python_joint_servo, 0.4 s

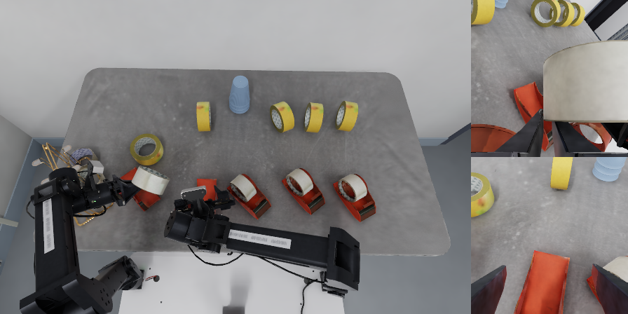R joints 76 106 85 -39 49 50, 230 89 171, 79 14 -59, 20 -98 5, 70. L joints 30 70 54 -75 67 52, 239 254 208, 44 -80 -41, -54 -60 59, 6. Camera 0 1 907, 42 -1 -91, 1 -100 1
right.servo_j([1.334, 1.850, 1.482, -0.685, 0.859, 0.872])
right.gripper.move(0.070)
left.servo_j([0.518, 1.225, 0.946, -1.306, 1.163, 0.906])
left.gripper.move(0.006)

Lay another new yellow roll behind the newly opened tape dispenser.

right.servo_j([1.142, 1.784, 1.359, -0.273, 0.598, 0.337])
right.gripper.move(0.059)
left.servo_j([0.624, 1.231, 0.941, -1.352, 1.269, 0.688])
left.gripper.move(0.000)
